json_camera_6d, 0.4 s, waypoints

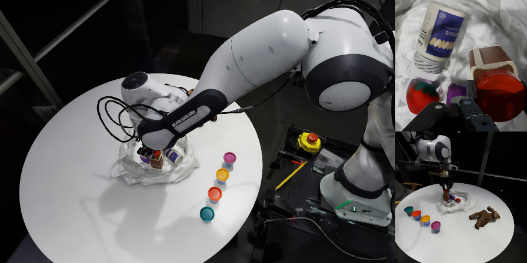R -158 74 864, 1 60 80, -40 74 -54, 43. Camera 860, 0 -60 -80
{"arm": {"position": [-0.158, 0.074, 0.864], "rotation": [0.916, 0.318, -0.247, -0.402, 0.738, -0.542], "gripper": 0.043}}

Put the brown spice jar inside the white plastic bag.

{"arm": {"position": [-0.160, 0.083, 0.874], "rotation": [0.919, 0.311, -0.243, -0.394, 0.736, -0.550], "gripper": 0.003}}
